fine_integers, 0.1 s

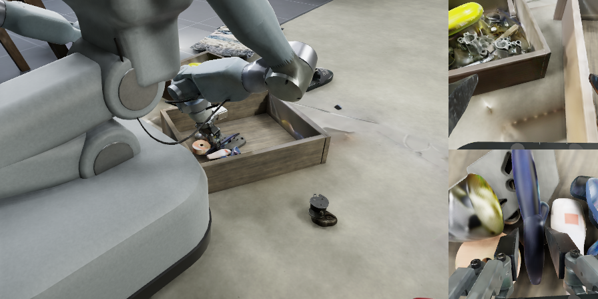R 275 23 38, 34 -1 -94, -4 -100 -1, 28. L 302 325 224, 79 -22 -57, -26 -97 1, 101. Camera -429 -732 775, 57 58 -59, 71 -70 0
27481,2315,3827,-30934,717,-5422,2829,30238,32542,22428,26452,-3408,13902,10140

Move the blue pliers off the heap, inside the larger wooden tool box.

27431,2274,3804,-30954,716,-5426,2375,30238,32543,22428,26452,-3408,13902,10140
